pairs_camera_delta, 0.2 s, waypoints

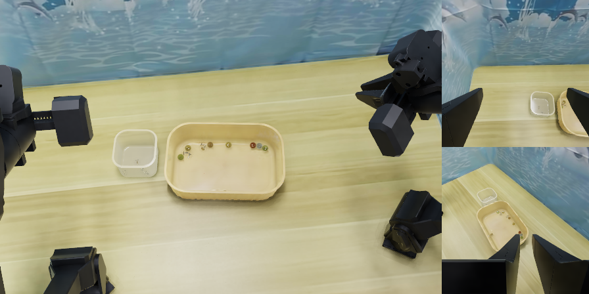R 210 -79 681, -64 -9 77, 56 -73 38, 13. L -267 -55 669, -7 -41 91, 100 -8 4, 86. Camera 935, -1 -47 -88

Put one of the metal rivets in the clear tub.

R: position x=+6 y=+3 z=-1 rotation rx=+0.1 ry=-0.1 rz=+1.0 grip=+1 | L: position x=+0 y=-1 z=+2 rotation rx=-0.8 ry=-0.1 rz=-0.4
